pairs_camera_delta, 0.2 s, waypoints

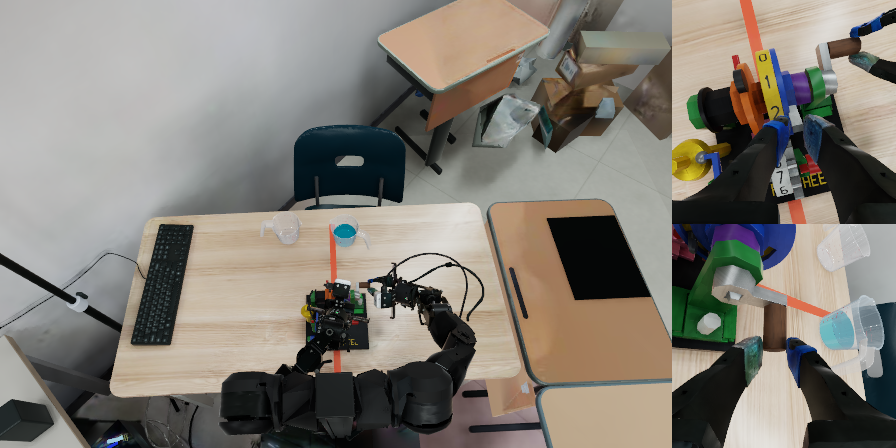R 101 184 1219, -78 -11 62, 0 -98 -18, 17. L 18 222 1146, 16 -18 97, 98 18 -12, 10. Camera 1242, -2 -50 -87

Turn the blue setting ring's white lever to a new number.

R: position x=-2 y=+3 z=+1 rotation rx=-0.3 ry=-0.2 rz=+0.2 grip=-14 | L: position x=+0 y=-3 z=-2 rotation rx=+0.9 ry=+0.0 rz=-0.4 grip=-7
